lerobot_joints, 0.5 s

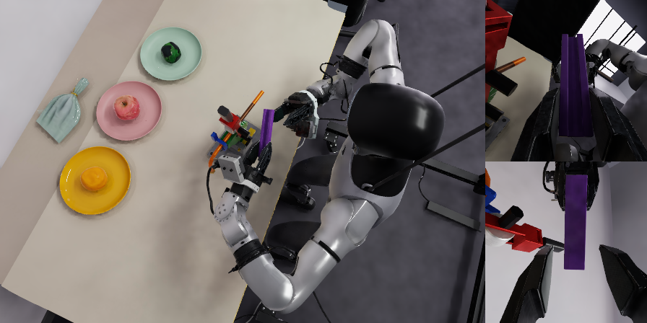R joints -58 -78 101 -38 -72 50 -43, 210 -34 216, 38 86 34, -78 10 62, 43. L joints -54 83 -53 -17 -104 18 -54, 219 38 220, -3 -100 2, -81 4 58, 25. Camera 153 304 972, 12 -27 -96, -91 -40 0
{"right_j1.pos": -57.6, "right_j2.pos": -77.5, "right_j3.pos": 101.2, "right_j4.pos": -38.2, "right_j5.pos": -71.9, "right_j6.pos": 50.2, "right_j7.pos": -43.1, "right_grip.pos": 53, "left_j1.pos": -54.3, "left_j2.pos": 82.6, "left_j3.pos": -53.0, "left_j4.pos": -16.7, "left_j5.pos": -103.9, "left_j6.pos": 18.2, "left_j7.pos": -54.1, "left_grip.pos": 30}

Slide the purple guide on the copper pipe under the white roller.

{"right_j1.pos": -57.3, "right_j2.pos": -77.4, "right_j3.pos": 101.8, "right_j4.pos": -39.2, "right_j5.pos": -72.5, "right_j6.pos": 50.1, "right_j7.pos": -43.4, "right_grip.pos": 53, "left_j1.pos": -54.6, "left_j2.pos": 82.0, "left_j3.pos": -52.6, "left_j4.pos": -16.7, "left_j5.pos": -103.6, "left_j6.pos": 18.3, "left_j7.pos": -54.3, "left_grip.pos": 0}
